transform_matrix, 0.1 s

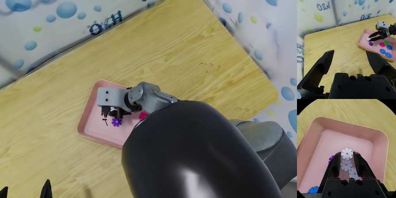R 278 63 22, 28 57 -78, 88 -48 -4, 30. L 156 287 189, 78 -27 -57, -32 -95 1, 82. Camera 78 43 703, 25 -13 -96, -46 -89 0
right matrix: 0.390 0.878 0.276 0.278 0.672 -0.477 0.567 0.063 0.629 -0.036 -0.776 0.022; gripper: 0.030
left matrix: 0.542 -0.318 0.778 0.156 -0.170 -0.948 -0.269 0.287 0.823 0.013 -0.568 0.189; gripper: 0.082

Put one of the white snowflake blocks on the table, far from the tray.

right matrix: 0.397 0.826 0.399 0.281 0.557 -0.563 0.611 0.043 0.729 -0.021 -0.684 0.080; gripper: 0.024
left matrix: 0.542 -0.318 0.778 0.156 -0.170 -0.948 -0.268 0.287 0.823 0.013 -0.568 0.189
